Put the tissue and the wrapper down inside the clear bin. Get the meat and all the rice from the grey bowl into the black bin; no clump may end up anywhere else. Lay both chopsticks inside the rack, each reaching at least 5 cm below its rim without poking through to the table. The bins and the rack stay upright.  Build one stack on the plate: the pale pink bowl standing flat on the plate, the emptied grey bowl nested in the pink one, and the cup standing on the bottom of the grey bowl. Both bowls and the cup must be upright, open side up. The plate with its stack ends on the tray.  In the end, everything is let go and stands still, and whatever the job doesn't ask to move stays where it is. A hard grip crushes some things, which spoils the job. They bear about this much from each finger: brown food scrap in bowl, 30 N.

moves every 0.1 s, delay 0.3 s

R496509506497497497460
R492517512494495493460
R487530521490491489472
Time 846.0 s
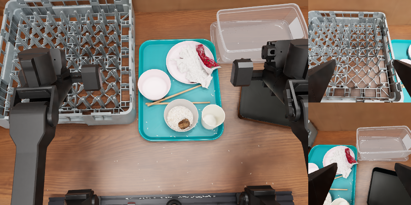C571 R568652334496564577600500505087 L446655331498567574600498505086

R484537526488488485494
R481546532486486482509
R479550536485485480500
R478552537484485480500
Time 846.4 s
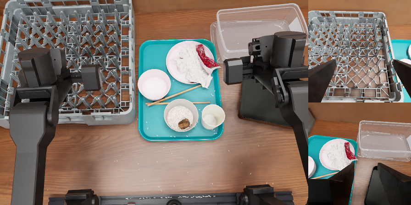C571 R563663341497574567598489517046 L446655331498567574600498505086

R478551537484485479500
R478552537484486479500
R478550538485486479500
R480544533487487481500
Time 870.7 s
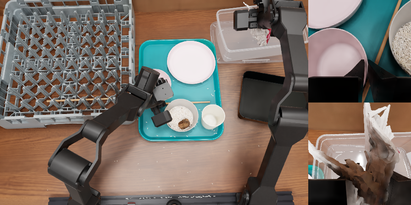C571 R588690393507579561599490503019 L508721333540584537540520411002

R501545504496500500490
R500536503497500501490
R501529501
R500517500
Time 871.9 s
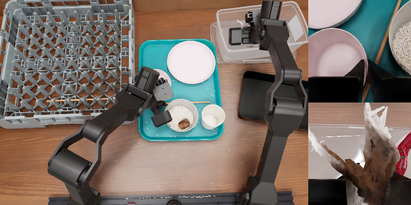C571 R591716395507583556599490502019 L508721333540584537540520411002

hold
hold
hold
hold
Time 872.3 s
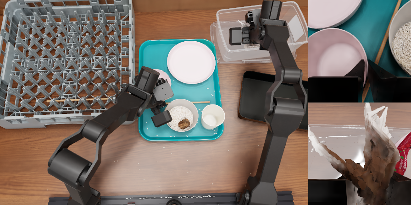C571 R591716395507582556599490502019 L508721333540584537540520411002

hold
hold
hold
hold
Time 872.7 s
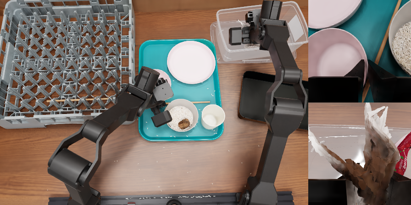C571 R591716395507582556599490502019 L508721333540584537540520411002

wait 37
R500501500500500499537 L500488501
R500500500500500500537 L500476500
R500500500500500500533 L514472511
R500499501500500500511 L531473521
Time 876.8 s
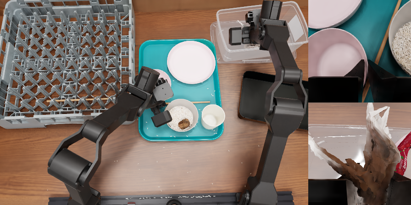C571 R591716395507583556599490502022 L508720332540584537540520411002

R500487499 L544481530
R499473497 L549489534499500499498
R498459486 L550494536
R497452476 L551494536
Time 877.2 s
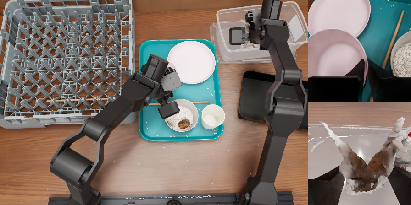C571 R591715395507583556599490502054 L518710340541584537540520410002

R495464458500501499479 L542501530
R493478444500502499479 L534509525500499499498
R491494435500502499491 L519520514
R492496434 L509524507
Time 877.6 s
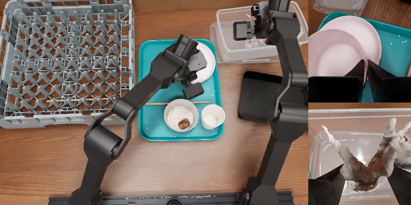C571 R589697386507582556599490502042 L538709354541584536540520410002

R489500434501501499500 L502522502
R487500434 L500518501
R479499437502499499500 L500509501
R473500440502497499500 L500503501
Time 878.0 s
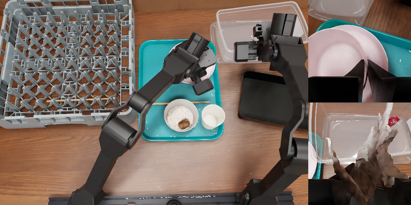C571 R586694360510582557599488500033 L543718358541584536541519410002

R464501444502494498500
R460502446502492498500
R456500448503489498500
R455501449502487499500
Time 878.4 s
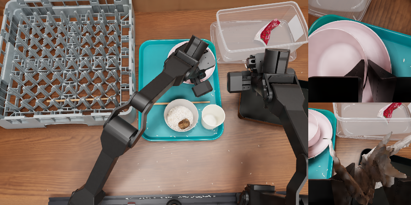C571 R575693336509580560599486504033 L543720358541584536541519411002

R454501450503485499500
R454503450503484499500
R448508459503483499500
R443511468504483499500
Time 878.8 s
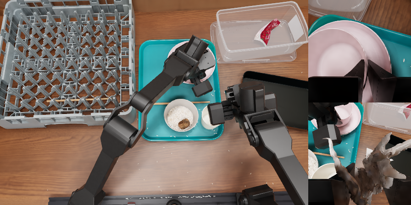C571 R557693315500577564596483521033 L543720358541584536541519411002

R439518484504484500500
R438522496504486500500
R442524505504488500500
R445523508503490500500
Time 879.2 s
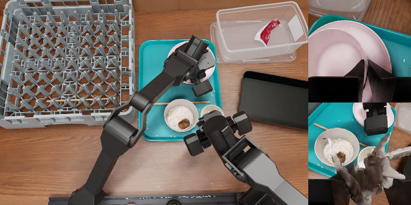C571 R535697302485574566589480542033 L543720358541584536541519411002

R459518508502493500500
R471513506502495500500
R485506503501497500500
R495502501
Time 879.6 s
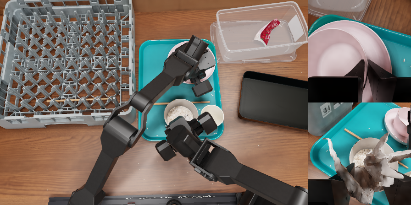C571 R514706304475571566582479554033 L543720358541584536541519411002

hold
hold
hold
hold
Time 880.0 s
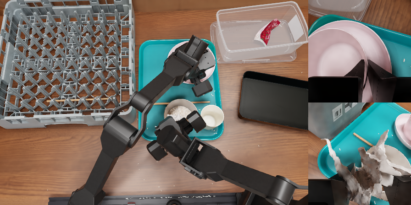C571 R510708305474570566580478555033 L543720358541584536541519411002

hold
hold
hold
hold
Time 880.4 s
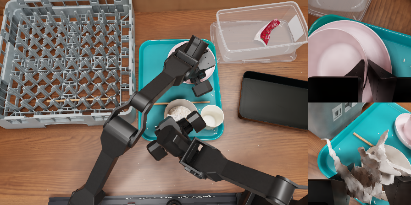C571 R510708305474570566580478555033 L543720358541584536541519411002

hold
hold
hold
hold
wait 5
